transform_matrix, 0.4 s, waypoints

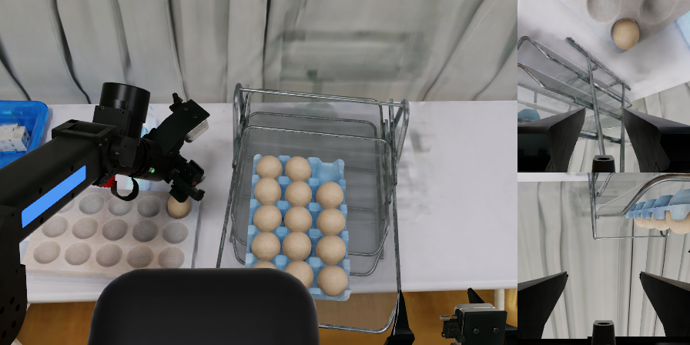R 250 -247 243, 99 2 -12, -2 100 1, 86. L 510 71 161, 42 -48 -77, 74 67 -2, 45. Camera -7 -5 856, 59 -4 -80, -3 -100 3
right matrix: -0.119 -0.022 0.993 0.250 0.009 1.000 0.023 -0.247 -0.993 0.011 -0.119 0.243; gripper: 0.086
left matrix: -0.531 0.738 0.416 0.510 0.561 0.674 -0.480 0.071 -0.635 -0.021 -0.772 0.161; gripper: 0.045

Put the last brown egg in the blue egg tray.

right matrix: -0.118 -0.022 0.993 0.250 0.010 1.000 0.023 -0.247 -0.993 0.013 -0.118 0.243
left matrix: -0.482 0.771 0.416 0.525 0.571 0.636 -0.519 0.105 -0.665 -0.012 -0.747 0.077; gripper: 0.044
